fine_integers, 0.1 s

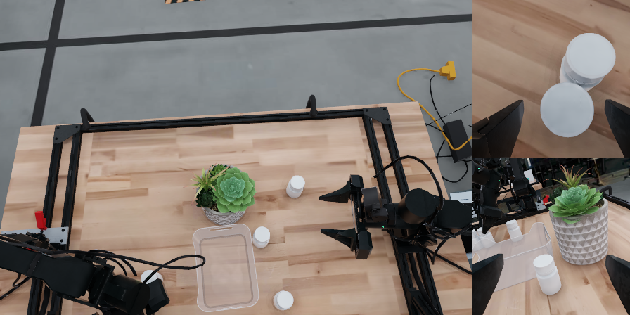R 30 -219 160, 13 98 -14, 96 -16 -24, 80. L -178 214 70, -51 -23 -83, -42 91 1, 61. Camera -170 -5 962, 40 -3 -91, -7 -100 0
3005,-21925,16036,-15182,-10315,-10541,7980,-17765,21356,6996,5610,-24976,1559,6140

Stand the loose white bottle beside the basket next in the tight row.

3005,-21925,16032,-15209,-10302,-10533,7980,-16059,22023,9258,5519,-24978,1565,6174
